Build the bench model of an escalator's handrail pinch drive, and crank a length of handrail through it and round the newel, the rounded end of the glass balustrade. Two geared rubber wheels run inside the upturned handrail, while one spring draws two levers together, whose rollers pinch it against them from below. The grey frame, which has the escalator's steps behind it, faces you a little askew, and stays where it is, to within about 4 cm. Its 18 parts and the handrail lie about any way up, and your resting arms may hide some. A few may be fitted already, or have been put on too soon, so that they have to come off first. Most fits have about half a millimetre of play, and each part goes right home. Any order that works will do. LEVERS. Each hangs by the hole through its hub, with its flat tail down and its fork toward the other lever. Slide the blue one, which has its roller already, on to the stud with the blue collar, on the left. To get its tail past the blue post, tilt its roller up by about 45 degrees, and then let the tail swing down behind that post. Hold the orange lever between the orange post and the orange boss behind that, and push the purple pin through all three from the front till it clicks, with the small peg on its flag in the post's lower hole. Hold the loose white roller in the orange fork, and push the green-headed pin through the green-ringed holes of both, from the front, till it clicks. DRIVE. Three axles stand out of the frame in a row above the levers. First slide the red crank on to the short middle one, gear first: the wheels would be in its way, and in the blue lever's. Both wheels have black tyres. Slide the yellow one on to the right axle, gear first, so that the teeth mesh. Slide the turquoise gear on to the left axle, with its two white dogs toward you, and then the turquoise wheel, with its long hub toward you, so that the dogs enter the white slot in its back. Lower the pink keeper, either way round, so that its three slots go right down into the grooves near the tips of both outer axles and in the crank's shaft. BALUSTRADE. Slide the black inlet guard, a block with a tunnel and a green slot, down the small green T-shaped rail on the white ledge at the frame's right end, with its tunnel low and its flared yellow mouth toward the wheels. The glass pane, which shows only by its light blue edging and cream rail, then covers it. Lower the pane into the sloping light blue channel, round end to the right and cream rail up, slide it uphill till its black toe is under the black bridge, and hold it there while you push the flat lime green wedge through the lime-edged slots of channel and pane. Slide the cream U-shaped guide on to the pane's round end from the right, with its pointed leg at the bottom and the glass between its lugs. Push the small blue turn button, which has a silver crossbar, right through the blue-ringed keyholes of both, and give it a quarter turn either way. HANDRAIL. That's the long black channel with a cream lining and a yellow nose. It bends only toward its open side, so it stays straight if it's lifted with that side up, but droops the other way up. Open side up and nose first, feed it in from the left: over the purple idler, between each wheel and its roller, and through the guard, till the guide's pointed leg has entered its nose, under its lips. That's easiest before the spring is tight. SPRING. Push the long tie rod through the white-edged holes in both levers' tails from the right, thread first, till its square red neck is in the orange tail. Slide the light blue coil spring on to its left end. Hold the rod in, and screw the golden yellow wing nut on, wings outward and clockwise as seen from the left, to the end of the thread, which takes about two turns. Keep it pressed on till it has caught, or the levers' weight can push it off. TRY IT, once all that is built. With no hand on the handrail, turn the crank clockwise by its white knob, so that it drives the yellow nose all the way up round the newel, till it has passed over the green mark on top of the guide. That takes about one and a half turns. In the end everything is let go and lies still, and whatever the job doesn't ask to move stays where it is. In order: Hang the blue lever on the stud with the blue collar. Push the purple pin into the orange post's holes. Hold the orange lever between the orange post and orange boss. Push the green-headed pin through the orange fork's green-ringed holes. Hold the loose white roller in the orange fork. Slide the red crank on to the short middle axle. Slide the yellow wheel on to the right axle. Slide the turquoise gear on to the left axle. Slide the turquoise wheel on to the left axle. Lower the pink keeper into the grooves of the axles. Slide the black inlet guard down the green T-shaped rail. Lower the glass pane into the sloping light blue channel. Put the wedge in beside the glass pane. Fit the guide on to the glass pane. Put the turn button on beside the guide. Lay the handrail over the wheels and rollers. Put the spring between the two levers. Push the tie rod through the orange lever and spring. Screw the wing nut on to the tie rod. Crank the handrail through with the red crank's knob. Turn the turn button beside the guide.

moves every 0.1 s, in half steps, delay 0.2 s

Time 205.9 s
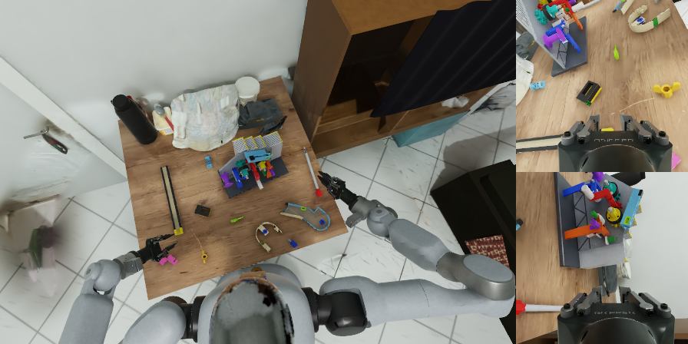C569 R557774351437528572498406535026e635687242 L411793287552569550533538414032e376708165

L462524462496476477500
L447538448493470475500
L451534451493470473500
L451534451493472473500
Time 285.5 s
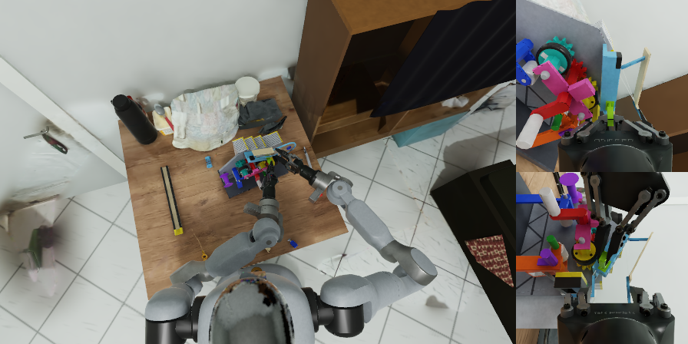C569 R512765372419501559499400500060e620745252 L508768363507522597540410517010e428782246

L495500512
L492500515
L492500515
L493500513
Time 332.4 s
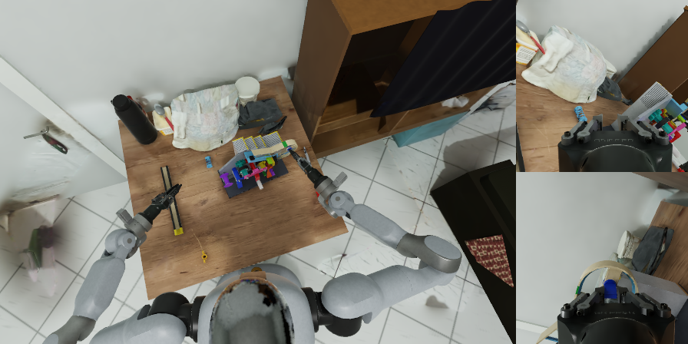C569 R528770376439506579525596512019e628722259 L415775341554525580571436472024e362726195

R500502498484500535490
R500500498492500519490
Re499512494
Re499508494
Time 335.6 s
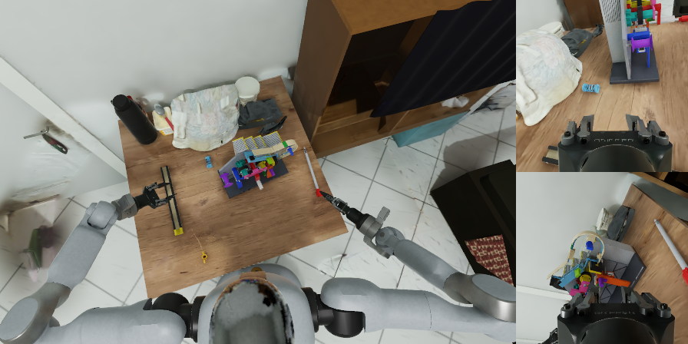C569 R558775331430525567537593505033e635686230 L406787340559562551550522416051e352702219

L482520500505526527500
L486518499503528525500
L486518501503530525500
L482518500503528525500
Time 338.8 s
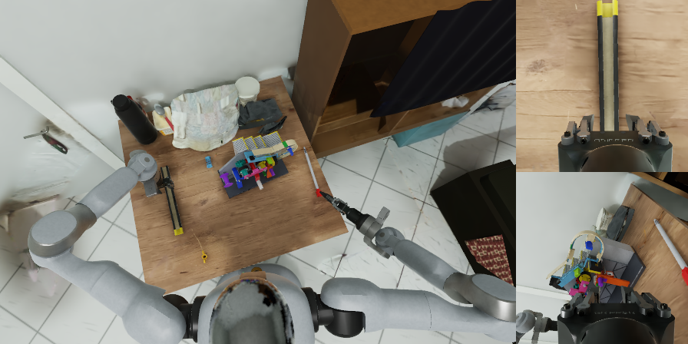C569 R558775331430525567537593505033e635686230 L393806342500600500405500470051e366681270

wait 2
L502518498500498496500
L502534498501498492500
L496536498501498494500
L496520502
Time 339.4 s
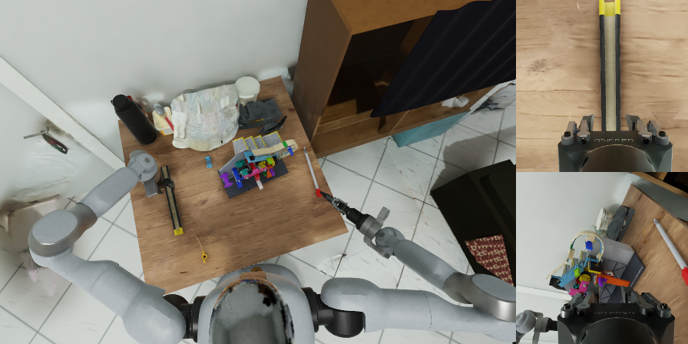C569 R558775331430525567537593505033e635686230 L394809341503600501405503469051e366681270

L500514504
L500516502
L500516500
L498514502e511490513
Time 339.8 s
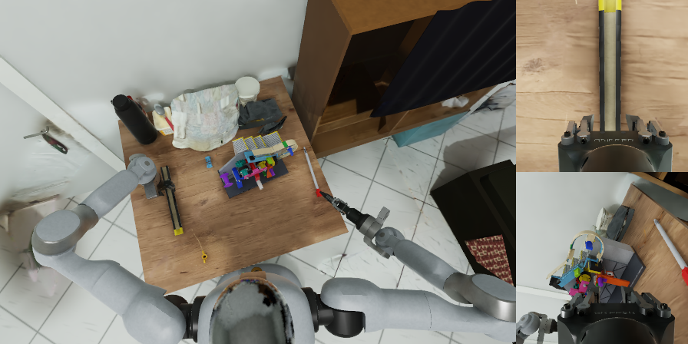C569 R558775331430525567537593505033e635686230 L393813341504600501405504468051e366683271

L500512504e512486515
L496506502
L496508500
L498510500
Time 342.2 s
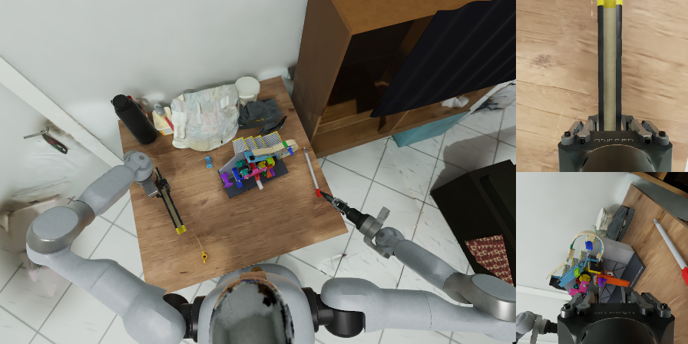C569 R558775331430525567537593505033e635686230 L392805337503600494415499448036e369675271

L505488492493462505490
L509488493496464504490e498504498
L511488491496462504490e492508495
L517490490496462502490
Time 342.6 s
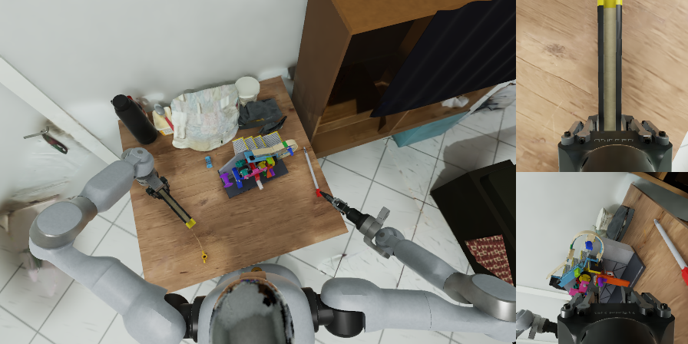C569 R558775331430525567537593505033e635686230 L392803335502599489432493427036e371673273

L517490490498464502490
L517488492500462502490
L519486492500462502490
L519486492502462502490
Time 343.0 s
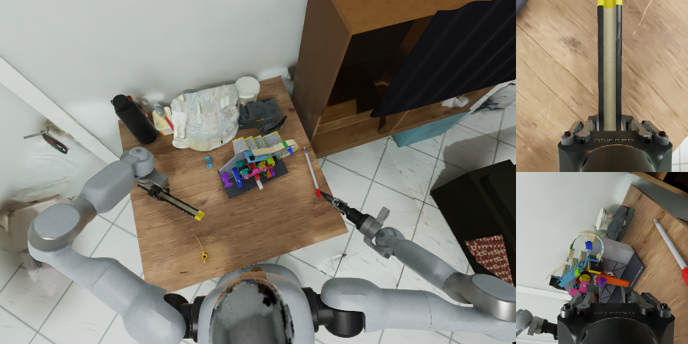C569 R558775331430525567537593505033e635686230 L394801333503599488456490411036e370674272

L519486492502462502490
L521484490504464502490
L523484492506464505490e481510474
L525482491506464503490e479514474
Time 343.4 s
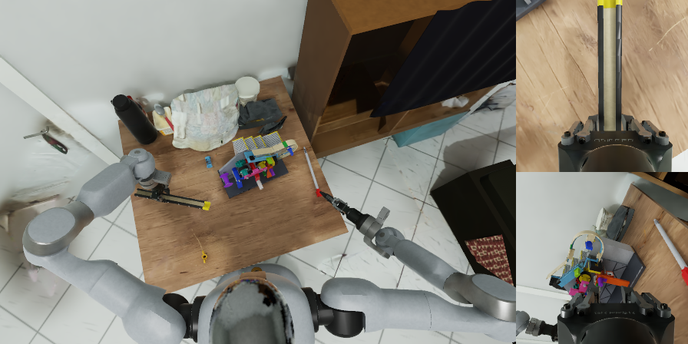C569 R558775331430525567537593505033e635686230 L397799331503599490483490402036e368673269

L525482489506464503490
L523480488508464505490
L525478491508466505490
L528474487508466503490
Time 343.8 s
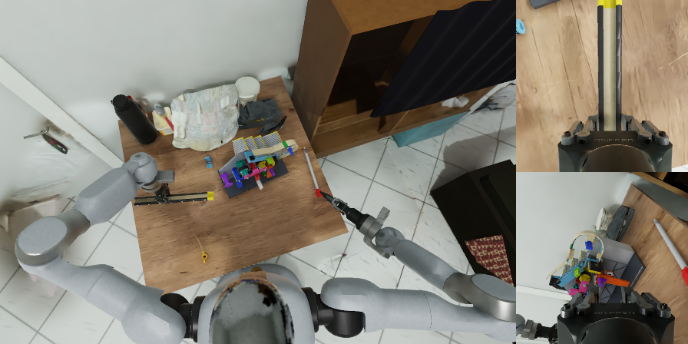C569 R558775331430525567537593505033e635686230 L400796330501600495511495401036e365674265

L528468487510464505490
L536450480507474507490e585346517
L533430473505480509490e594348504
L520454482504490504490
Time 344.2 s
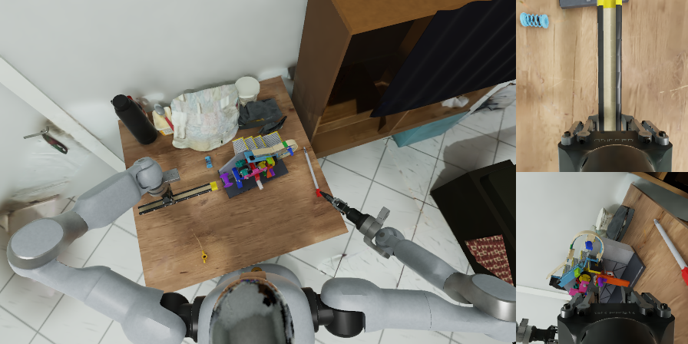C569 R558775331430525567537593505033e635686230 L406790328500600501536501407036e368665263

L505488490
L499502494
L502500496
hold
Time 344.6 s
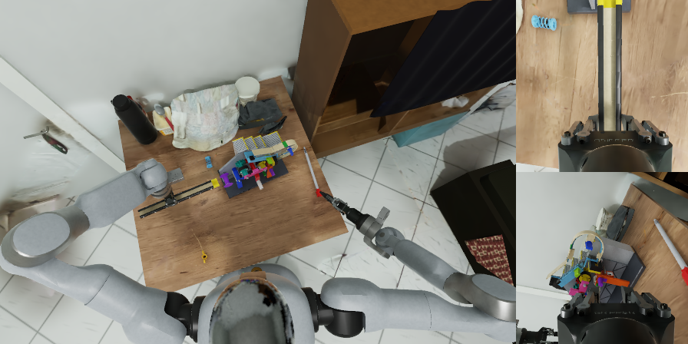C569 R558775331430525567537593505033e635686230 L410783325496600503542504409036e379648263

hold
hold
hold
L504498502502502500490
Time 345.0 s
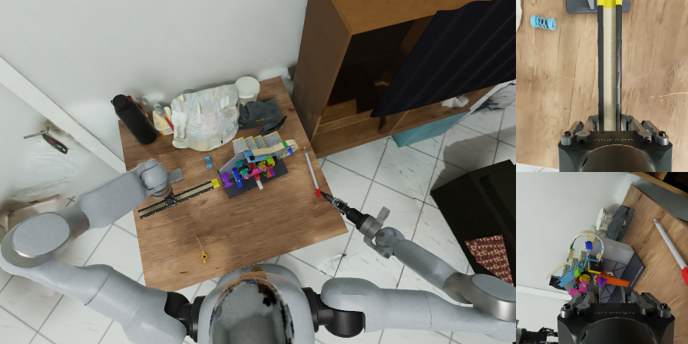C569 R558775331430525567537593505033e635686230 L410783325497600503542504409036e379648263

L506496503506502499490
L517498508e527476509
L529500511e547468527
L529500515
L529502515
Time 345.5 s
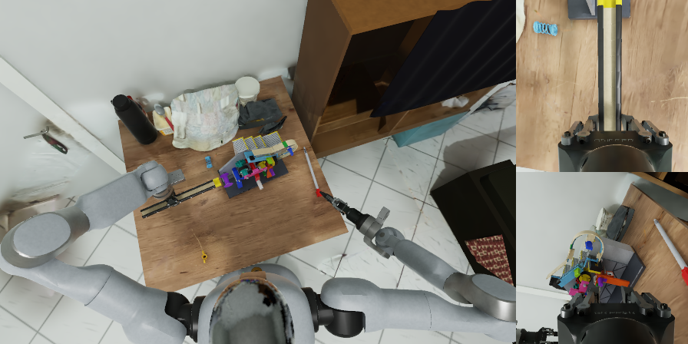C569 R558775331430525567537593505033e635686230 L412782326498600505542506409036e381646264

L531502515e549480531
L532500518e561472533
L526500517
L527502515
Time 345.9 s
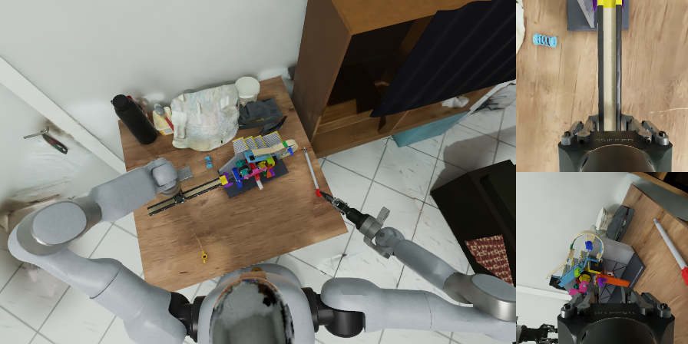C569 R558775331430525567537593505033e635686230 L420782329498600505542506409036e390642270

L533502516e553484528
L532500518e565478529
L526500519
L526502517
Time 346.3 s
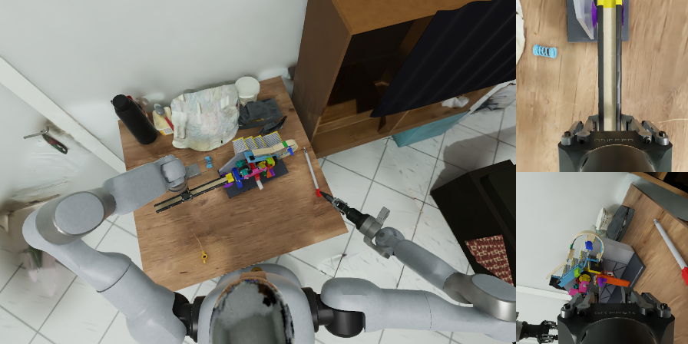C569 R558775331430525567537593505033e635686230 L425783331498600505542506409036e398639275

L533502516e556488522
L532500518e568484521
L526500519
L528500517
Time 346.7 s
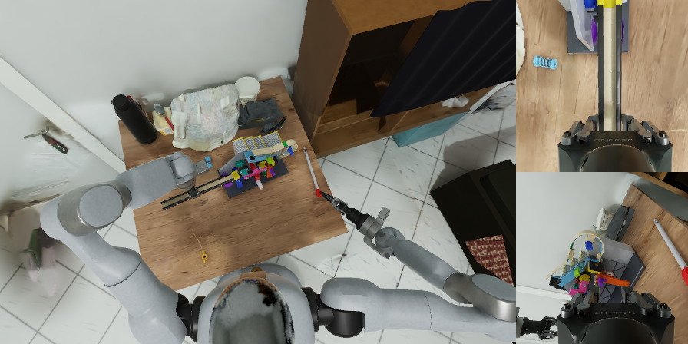C569 R558775331430525567537593505033e635686230 L432783334498600505542506409036e407637279

L533502516
L534500518e540498516
L533502516e543498515
L530500517
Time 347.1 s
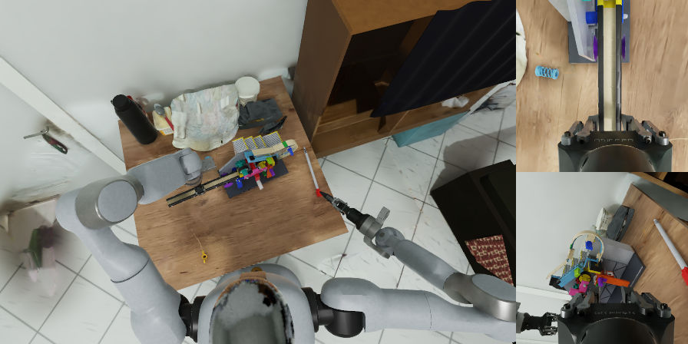C569 R558775331430525567537593505033e635686230 L438783338497600505542506409036e415637282

L519502510
L521500510
L519502508
L523500511
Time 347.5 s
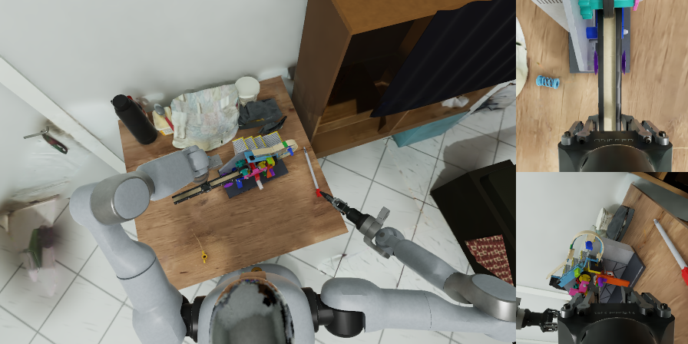C569 R558775331430525567537593505033e635686230 L442783340497600505542506409036e420637284

L513500507
L511500507
L513502505
L515502506
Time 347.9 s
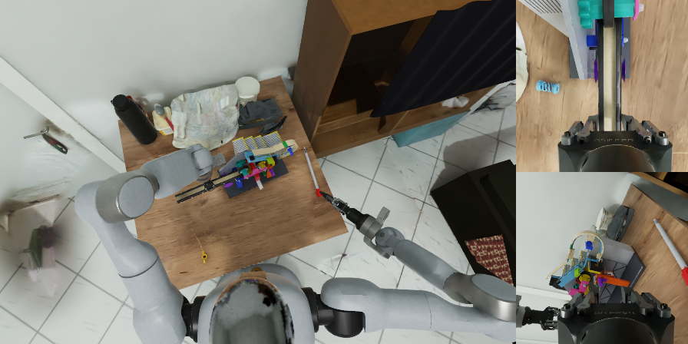C569 R558775331430525567537593505033e635686230 L445783341497600505542506409036e422637285

L515500506
L513500507
L513500505
L508502503
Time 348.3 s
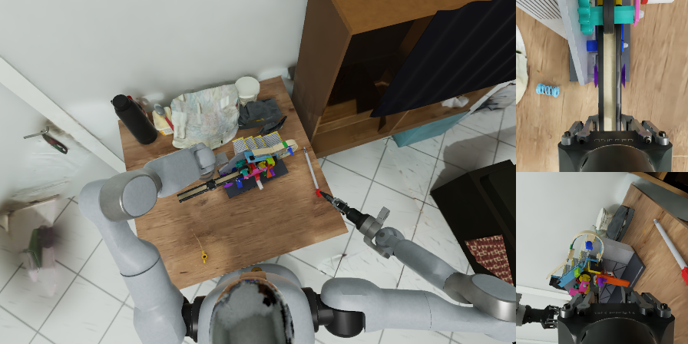C569 R558775331430525567537593505033e635686230 L447783342497600505542506409036e423638286

L504502500
hold
hold
hold
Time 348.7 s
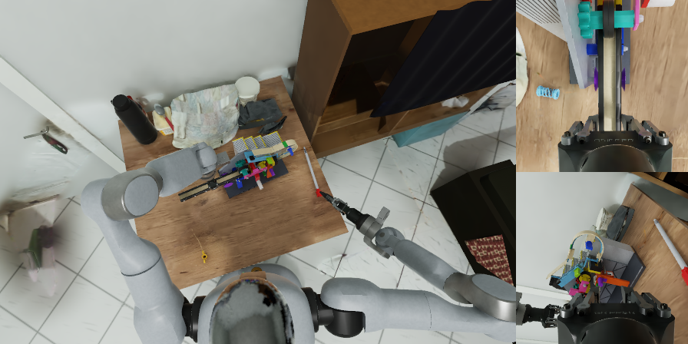C569 R558775331430525567537593505033e635686230 L448783342497600505542506409036e424638286

L502500500500500500515
L502500500500500500515
L502500500500500500513
L500500500500500500505
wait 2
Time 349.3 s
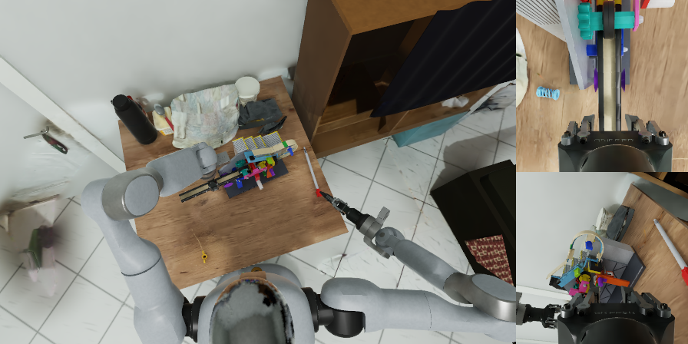C569 R558775331430525567537593505033e635686230 L449783342497600505542506409049e424638286

hold
L498488500
L498476498
L498444498
L501422494
L483432490505500488500
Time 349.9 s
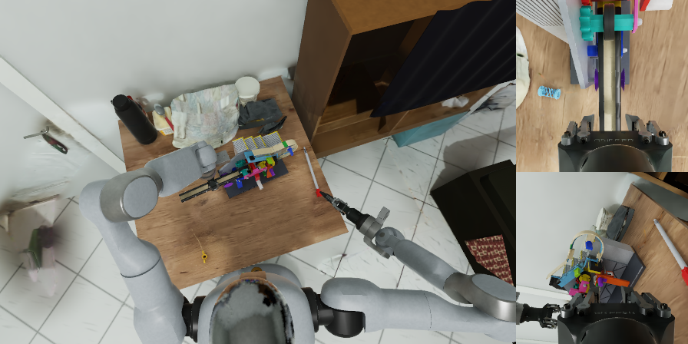C569 R558775331430525567537593505033e635686230 L448780342497600505542506409050e423636284

L466458480511502477500
L451488469511500471500
L459500469512502467500
L461508470510502465500
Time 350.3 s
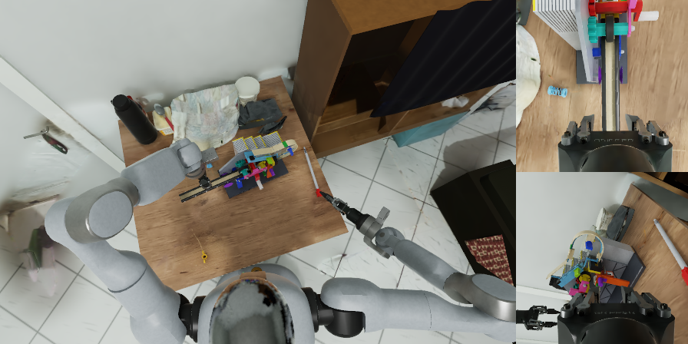C569 R558775331430525567537593505033e635686230 L445768340508599511541506409050e412631273

L463508474512502465500e394532438
L462510476512502465500
L462510476512500465500
L460512478512500465500
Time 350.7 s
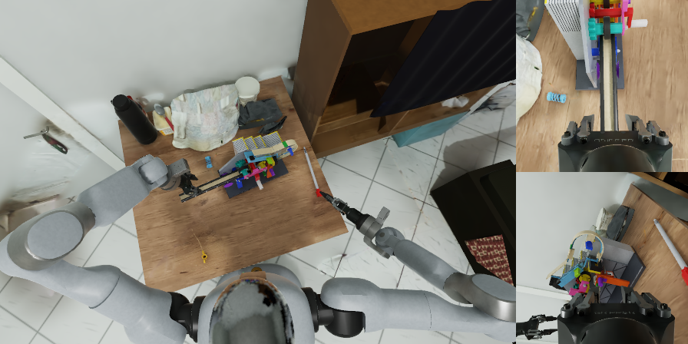C569 R558775331430525567537593505033e635686230 L437769336533593519541505409050e390636260

L462512478512500465500e392592422
L460514482514500465500e394608418
L463510488514500463500
L461512488514500465500
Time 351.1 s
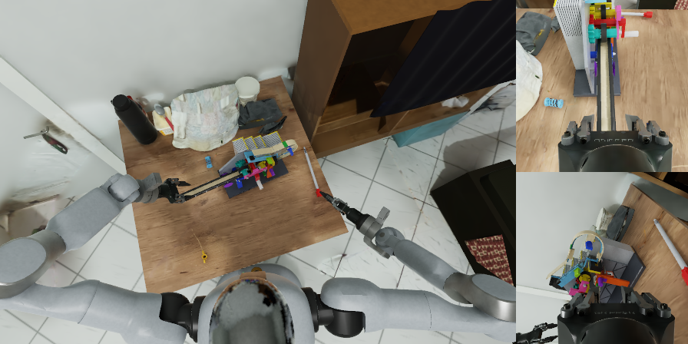C569 R558775331430525567537593505033e635686230 L430771332555579526540503408050e370650247

L459514490514498467500e446604438
L461518488514498467500e454606445
L465514492514498467500
L472510497508498481500
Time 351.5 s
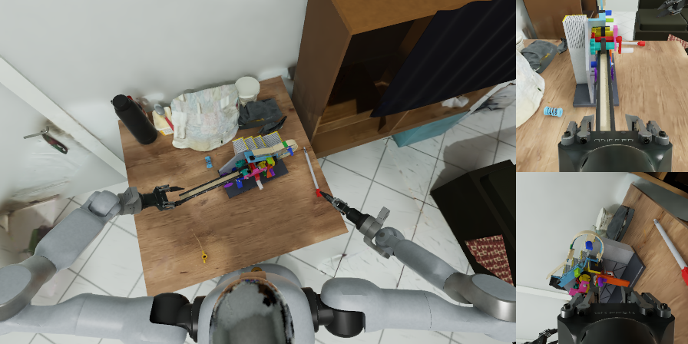C569 R558775331430525567537593505033e635686230 L423773329573560533540502408050e357670234

L476512497506498483500
L482508498509500477500e488566485
L478516496506498479500e489588473
L484508500505498490500
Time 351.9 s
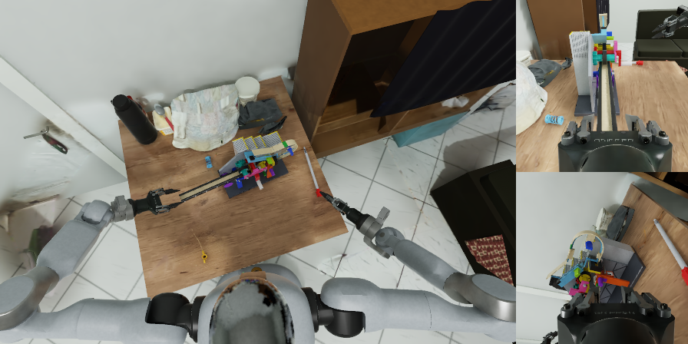C569 R558775331430525567537593505033e635686230 L419775327582544536540501408050e353684229

L493506505505498492500
L501506506505502490500
L502512502503502488500e505468563
L504520504503502494500e504486553
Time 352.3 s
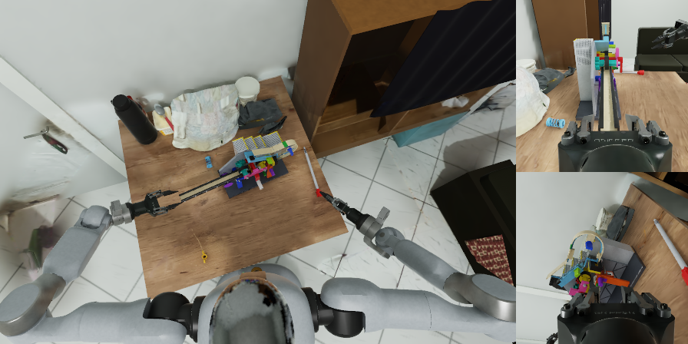C569 R558775331430525567537593505033e635686230 L417776327585534539542500409050e352695226

L502518500501498492500
L502512502503500494500
L500506502
L498504500e498510498
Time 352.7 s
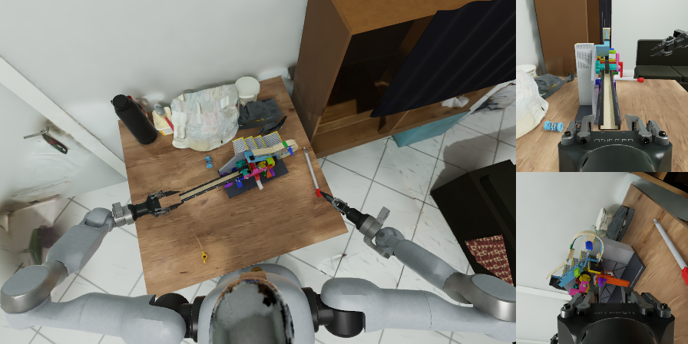C569 R558775331430525567537593505033e635686230 L418779328588528540541500409050e352691236

Le499510492
hold
hold
hold
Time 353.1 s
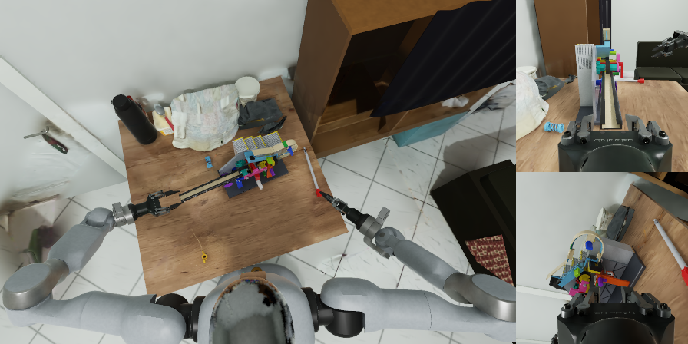C569 R558775331430525567537593505033e635686230 L418779329588527540541500409050e353692238

L516510504498500496500
L527518509499500494500
L531520511499500494500
L519512508e499522506
L515508508e495526487
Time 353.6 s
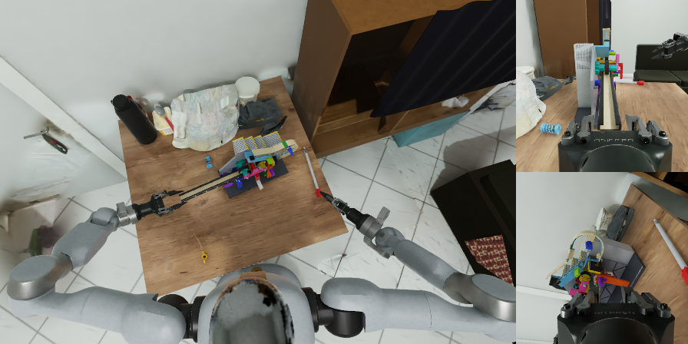C569 R558775331430525567537593505033e635686230 L421781330589525539541498409050e354692242

L515502512
L517500508
L516502504
L514502503
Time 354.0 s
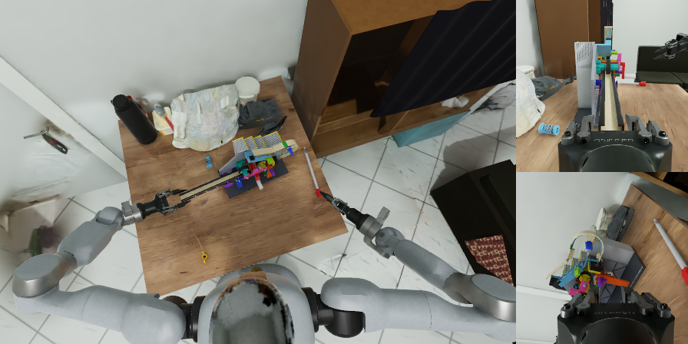C569 R558775331430525567537593505033e635686230 L424783331588524540542498409050e354694243

L512500503e497516488
L512500503e496520485
L510498505
L510500505
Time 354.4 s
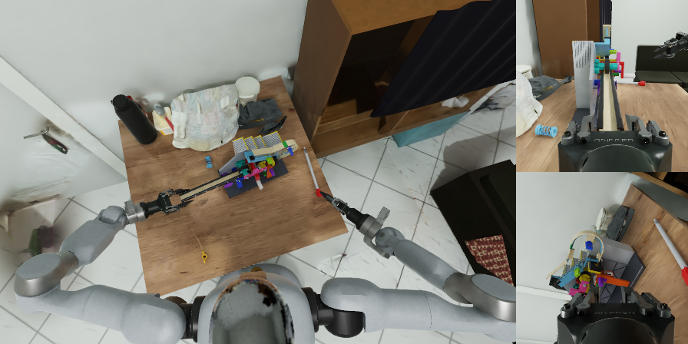C569 R558775331430525567537593505033e635686230 L426784332589524539541498409050e354696244

L506500503500502500460
L504500500500500500460
L502498502500500500460e499506494
L502498502500500500465
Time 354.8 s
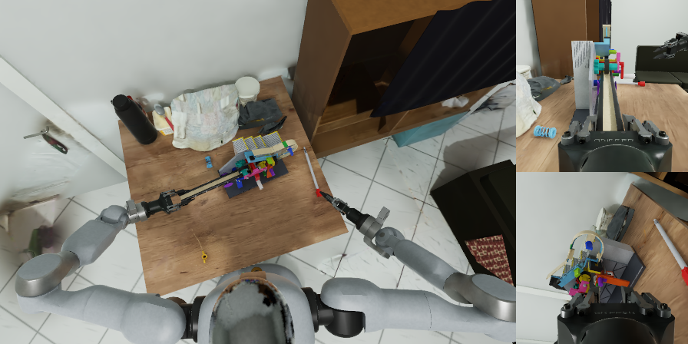C569 R558775331430525567537593505033e635686230 L428784332589524539541498409038e354697244

L500498502500500500465
L500498500500500500465
hold
hold
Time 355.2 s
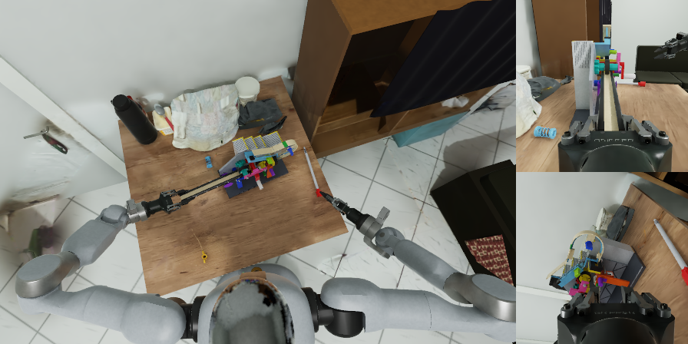C569 R558775331430525567537593505033e635686230 L428784333589524539541498409036e353697243

hold
hold
hold
hold
L502498502
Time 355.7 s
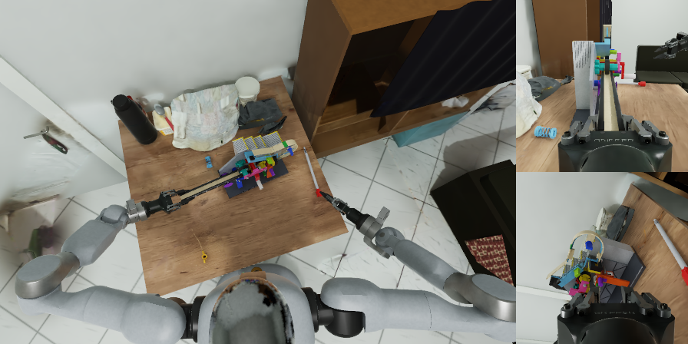C569 R558775331430525567537593505033e635686230 L428784333589524539541498409036e353697243

L504498504502502504490
L515498510
L525498513
L529500511e502512504
L527500511e500514500
L525500511
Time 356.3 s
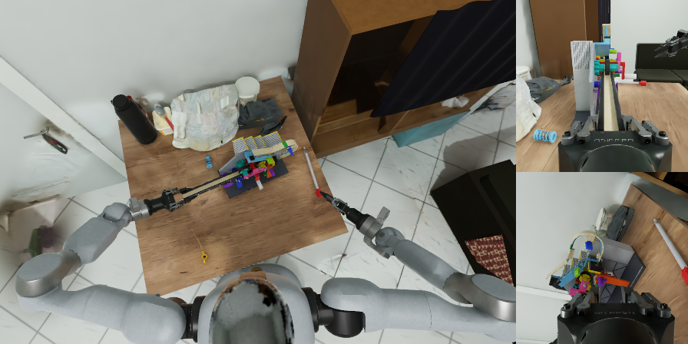C569 R558775331430525567537593505033e635686230 L431783335589526539540499408036e354697244

L527502511
L529500511
L529500511
L529500511
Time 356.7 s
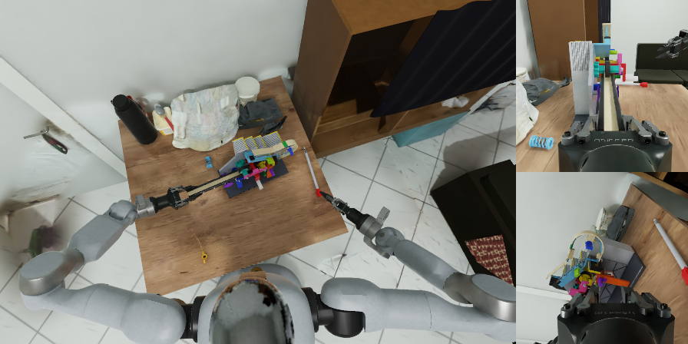C569 R558775331430525567537593505033e635686230 L436783337589526539540499409036e354699245

L529502511e501514506
L517502506e500516498
L513500505
L513500507
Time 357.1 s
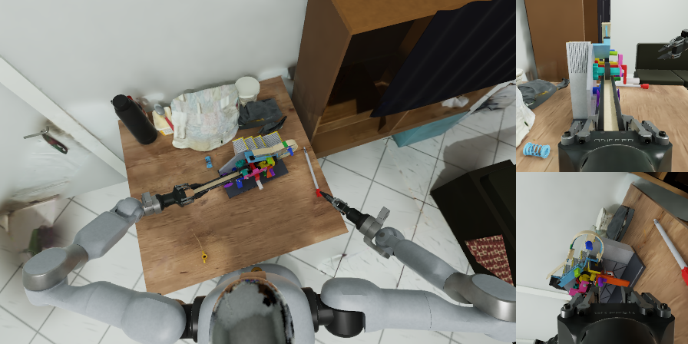C569 R558775331430525567537593505033e635686230 L442783339589526539540499408036e355700248

L517500508
L512502503
L510502503
L510502505
